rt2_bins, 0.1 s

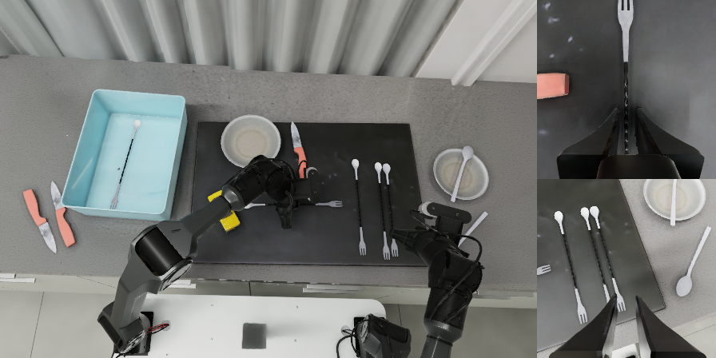R 202 -355 130, 48 -15 -86, -30 -95 -1, 18. L 302 -86 19, 2 -33 -94, -100 -4 -1, 15. Camera 0 -1 921, 38 -2 -93, 3 -100 3

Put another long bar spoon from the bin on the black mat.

0 132 140 128 122 130 154 192 130 130 138 124 124 130 216
